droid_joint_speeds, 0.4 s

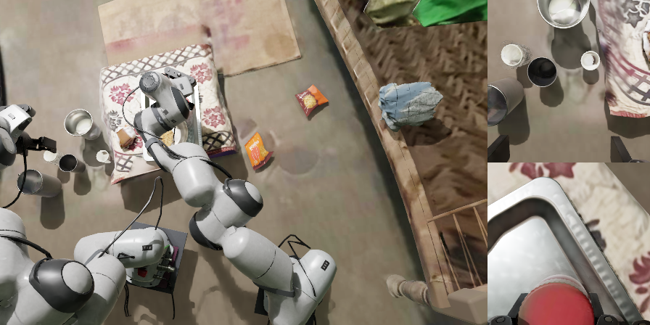R joints 66 57 -30 -66 15 123 54, 570 269 192, 20 -8 -98, -23 -97 4, 53. L joints 18 -28 33 -136 16 111 23, 239 623 411, 0 -1 -100, 31 -95 0, 88. Camera 126 -71 1461, 20 4 -98, 21 -98 0

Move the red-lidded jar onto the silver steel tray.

[0.00, -0.01, 0.00, -0.02, 0.00, 0.02, 0.00, 0.84, 0.00, 0.00, 0.00, 0.00, 0.00, 0.00, 0.00, 0.00]
